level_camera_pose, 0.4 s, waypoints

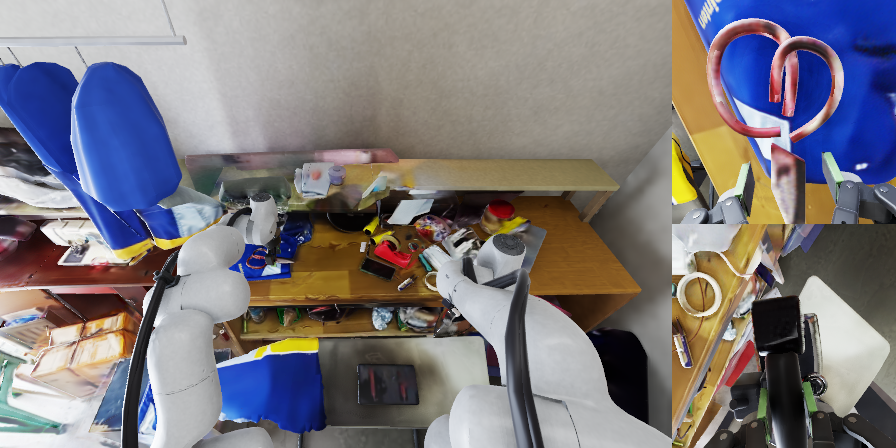R 413 857 490, 8 99 15, 58 8 -81, 32. L -266 1001 773, 0 100 -1, 11 1 99, 67. Camera 1087, -1 72 70, 100 1 0
R603714372508599515558508419032 L433750443500600499511501599067

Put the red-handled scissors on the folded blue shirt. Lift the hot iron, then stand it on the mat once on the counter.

R603712373508598516558508419000 L425751445500600499511501599027
